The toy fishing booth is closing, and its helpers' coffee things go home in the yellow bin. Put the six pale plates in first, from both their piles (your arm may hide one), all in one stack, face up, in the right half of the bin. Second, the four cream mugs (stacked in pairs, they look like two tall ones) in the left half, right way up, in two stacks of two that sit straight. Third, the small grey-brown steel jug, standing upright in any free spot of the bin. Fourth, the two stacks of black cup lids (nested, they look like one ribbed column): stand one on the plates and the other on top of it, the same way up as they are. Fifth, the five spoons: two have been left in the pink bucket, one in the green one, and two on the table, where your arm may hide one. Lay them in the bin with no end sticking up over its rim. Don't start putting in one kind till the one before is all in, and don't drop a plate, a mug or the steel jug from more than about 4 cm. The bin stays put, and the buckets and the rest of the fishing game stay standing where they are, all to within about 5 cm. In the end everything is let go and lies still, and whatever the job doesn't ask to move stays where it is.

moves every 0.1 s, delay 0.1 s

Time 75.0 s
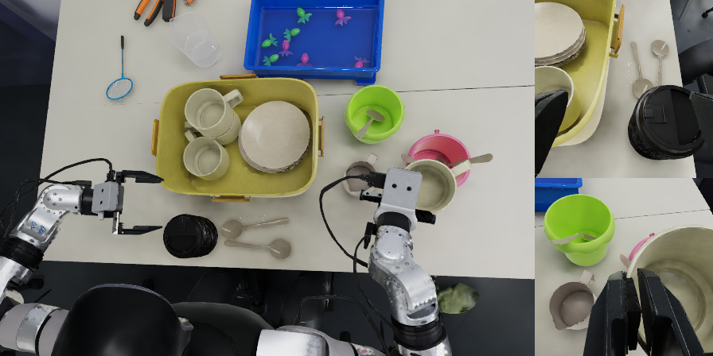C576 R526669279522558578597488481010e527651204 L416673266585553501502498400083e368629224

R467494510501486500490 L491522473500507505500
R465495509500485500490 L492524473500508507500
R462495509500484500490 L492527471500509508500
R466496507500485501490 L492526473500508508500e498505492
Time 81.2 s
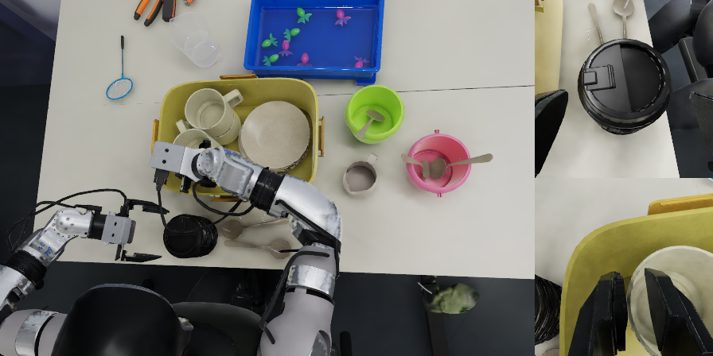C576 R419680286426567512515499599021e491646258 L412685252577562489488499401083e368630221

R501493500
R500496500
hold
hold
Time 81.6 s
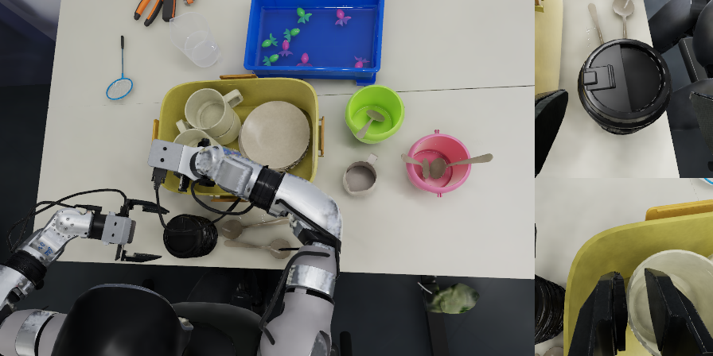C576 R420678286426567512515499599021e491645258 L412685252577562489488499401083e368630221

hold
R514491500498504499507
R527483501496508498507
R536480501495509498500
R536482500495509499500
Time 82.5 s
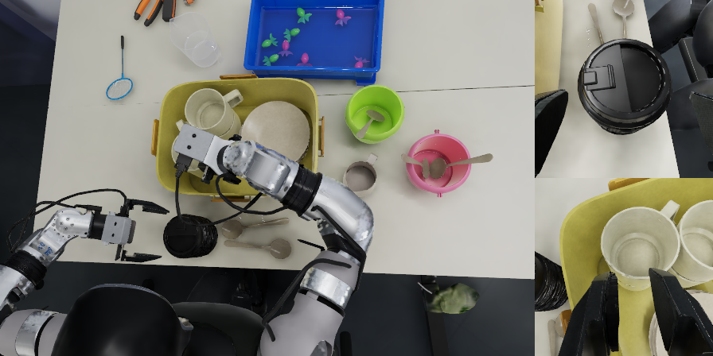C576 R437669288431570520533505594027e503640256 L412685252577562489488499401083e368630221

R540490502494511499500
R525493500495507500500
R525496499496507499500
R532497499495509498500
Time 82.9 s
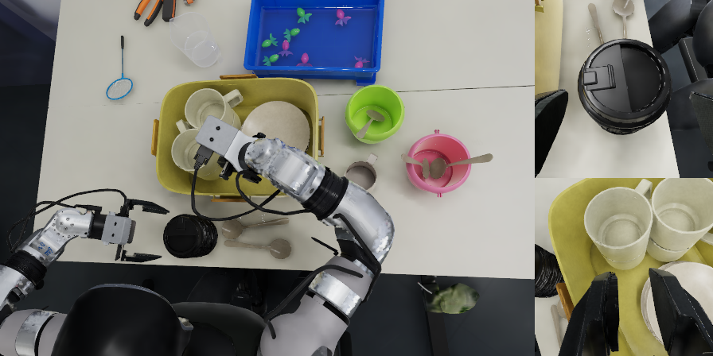C576 R448666289435572524543508590027e510638253 L412685252577562489488499401083e368630221

R541496500495512498500
R526498499495508499500
R526501499495509499500
R533504499495511498500
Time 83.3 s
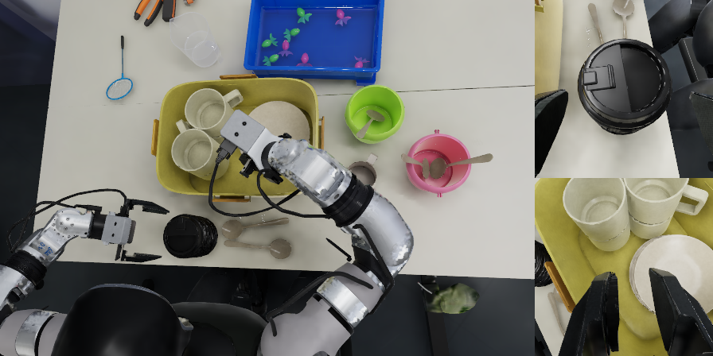C576 R459664289440575528553511584027e515636249 L412685252577562489488499401083e368630221

R542505500494514497500e520487480
R527503499496509498500e513487486
R525508498495508498500
R530511498495510497500
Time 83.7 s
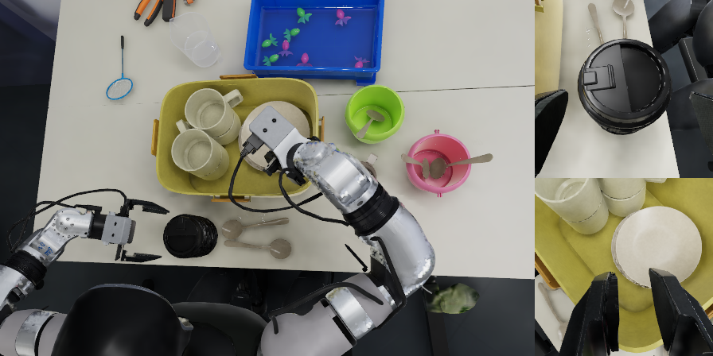C576 R471665290447578533564512576027e521633244 L412685252577562489488499401083e368630221

R540513499495513496500
R539515498494514496500
R539516499495514496500
R538516499496514495500
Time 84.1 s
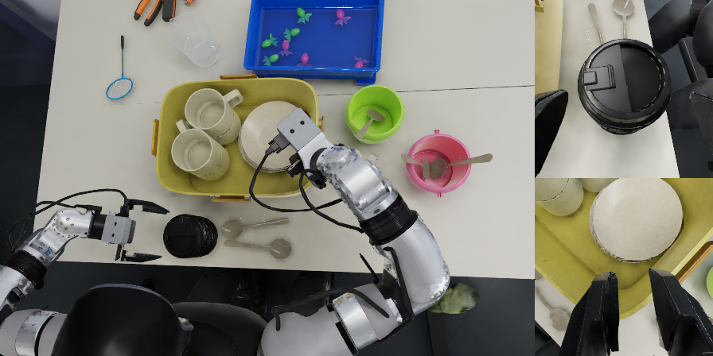C576 R484669289456583535574512566027e524631239 L412685252577562489488499401083e368630221

R539519499496514495500
R539521499496514494500
R539523499496515494500
R539525497496514493500
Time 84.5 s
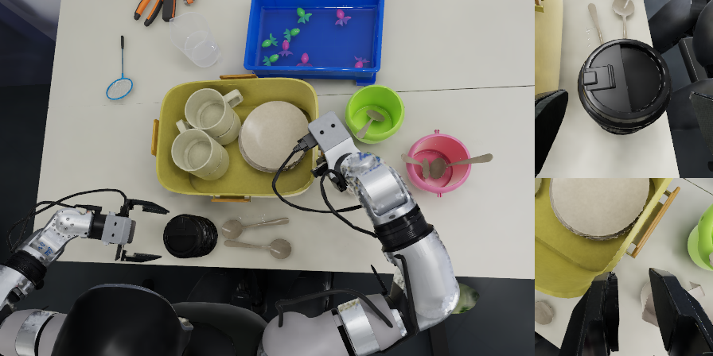C576 R496676288466587536584510553027e526632235 L412685252577562489488499401083e368630221

R539527496496514493500
R537526497496513493500
R528519498497510495500
R525517497498509495500
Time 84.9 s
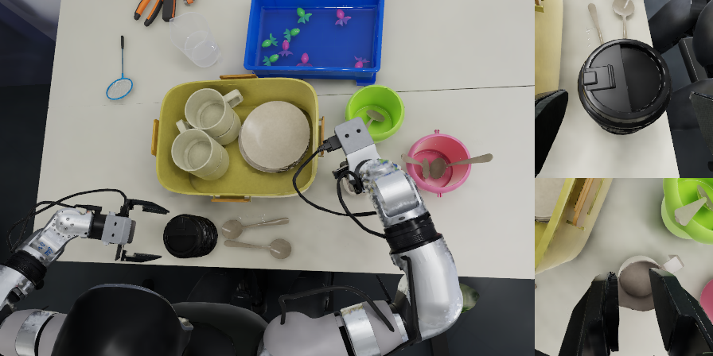C576 R507684287477590537591506540027e527633232 L412685252577562489488499401083e368630221

R521517496497508496500
R520516496497507496500
R519514497498506496500
R517513495498505497500
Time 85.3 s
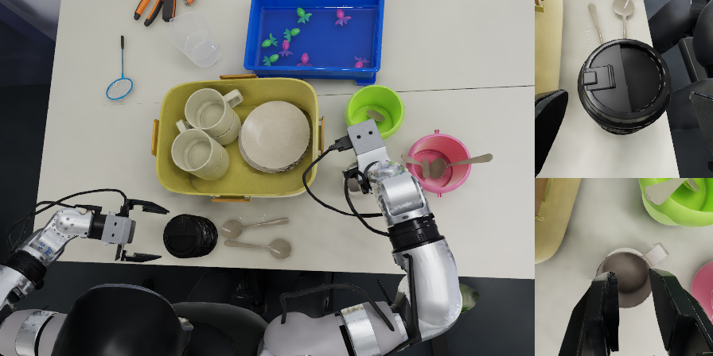C576 R512688287483592537594504534027e528634232 L412685252577562489488499401083e368630221

R515511496498505497500
R513510496498504497500
R513510496498504497500
R513510496498504497500
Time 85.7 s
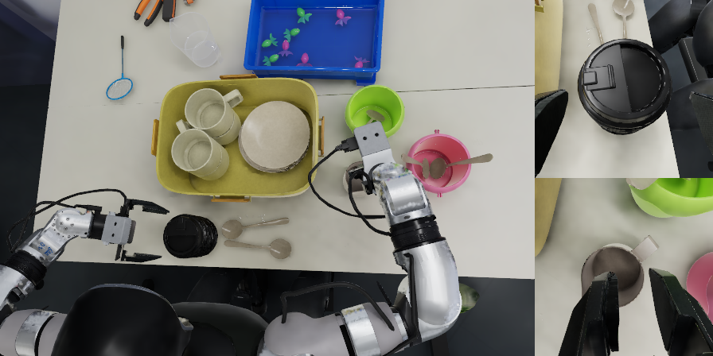C576 R515691286486592536595502530027e528635231 L412685252577562489488499401083e368630221

R513509496498504497500
R511507495498503498500
R509506495498503498500
R507505496498502499500
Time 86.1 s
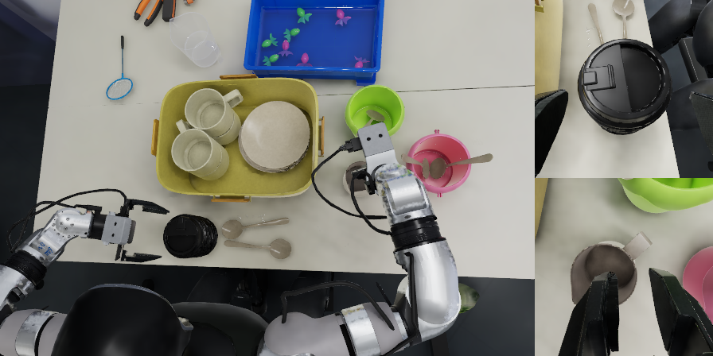C576 R516692286488593536596501528027e528636231 L412685252577562489488499401083e368630221

R506504496
R506504496
R506503496
R505503496
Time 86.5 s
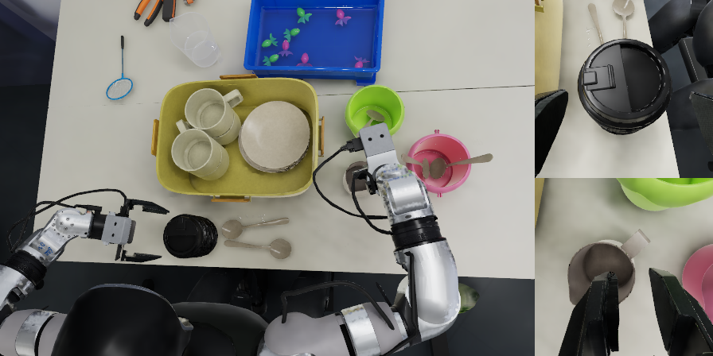C576 R517693286489593536596501527027e528636231 L412685252577562489488499401083e368630221

R504502497
R503501499
hold
hold
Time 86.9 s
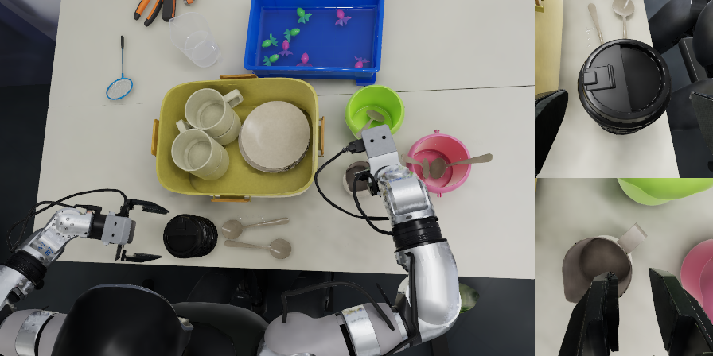C576 R518693285490593535596501526027e528636231 L412685252577562489488499401083e368630221

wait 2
R500510501501501499500
R501521502501503499500
R501526503
R501524505
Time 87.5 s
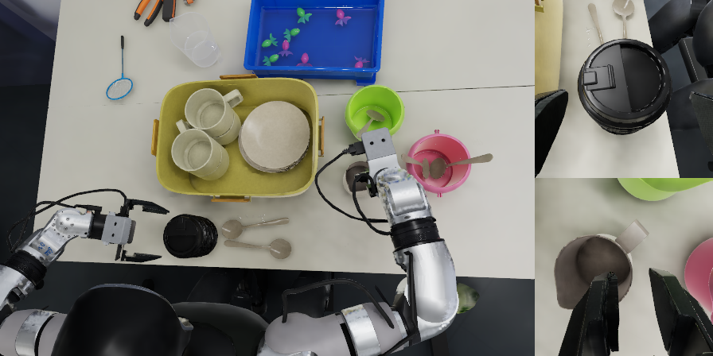C576 R518698285491593535597500525027e527638231 L412685252577562489488499401083e368630221

R501519504
R500516502
R500509501
R500504501
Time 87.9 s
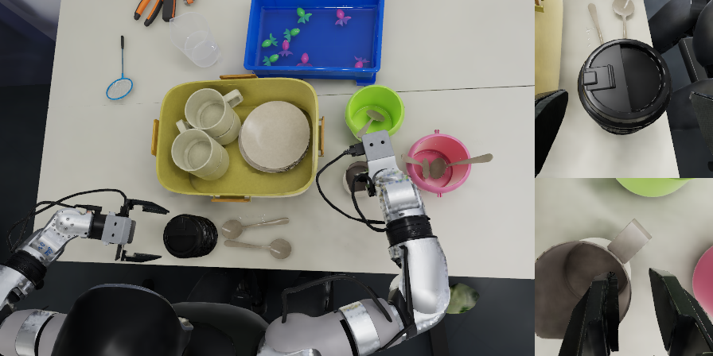C576 R519704286492593536597499523027e526642232 L412685252577562489488499401083e368630221

R499501500500499500472
R498501500500499500472
R498501500500499500487
R497501500499499501494
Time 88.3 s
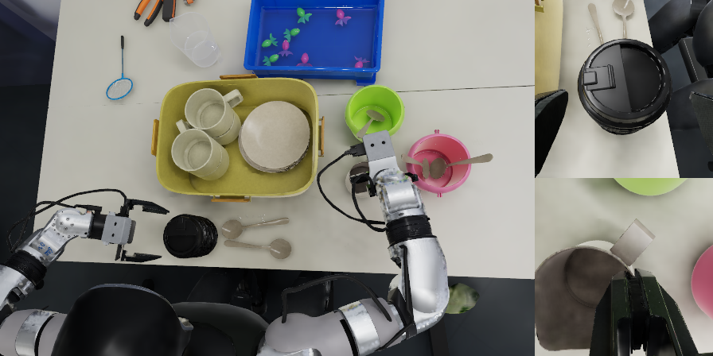C576 R519705286493593536597499523006e526642232 L412685252577562489488499401083e368630221

R497501500499499501494
R498501500499500501494
hold
hold
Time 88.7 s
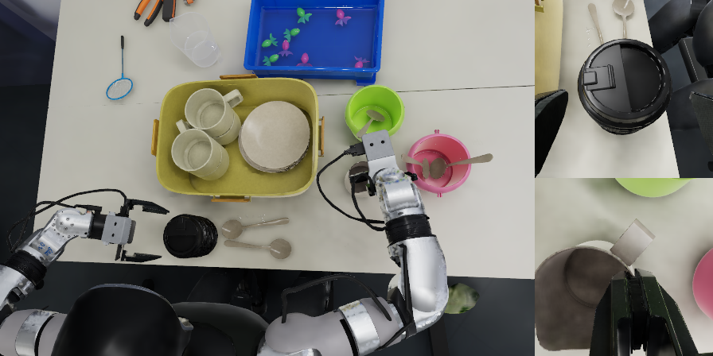C576 R519705287492593536597499524006e526642233 L412685252577562489488499401083e368630221

hold
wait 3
R499494499
R499487499
R499480500
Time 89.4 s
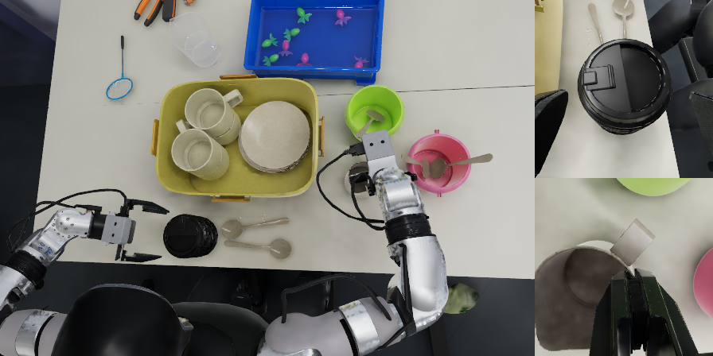C576 R519705286492594534597500524006e526642233 L412685252577562489488499401083e368630221

R501474504
R500481505503500500494
R500489504
R500493505
